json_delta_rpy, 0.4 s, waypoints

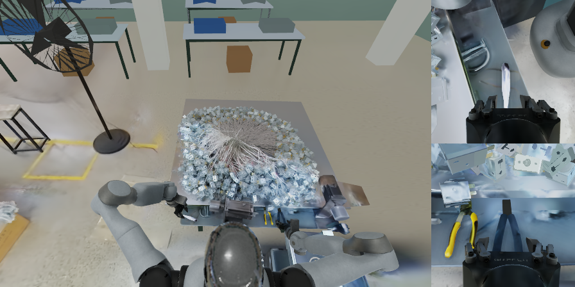R 437 -399 -22, 69 -2 -73, -3 -100 0, 69. L 439 223 20, 0 -26 -97, -94 34 -9, 44. Camera -129 46 1280, 69 0 -72, 2 -100 2

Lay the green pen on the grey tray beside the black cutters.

{"right": {"position": {"x": -20.4, "y": -18.3, "z": 34.2}, "rotation": {"roll": -0.1, "pitch": 0.9, "yaw": 0.1}, "grip": 0.75}, "left": {"position": {"x": 0.1, "y": 0.0, "z": 0.0}, "rotation": {"roll": 0.0, "pitch": 0.1, "yaw": 0.0}, "grip": 0.44}}
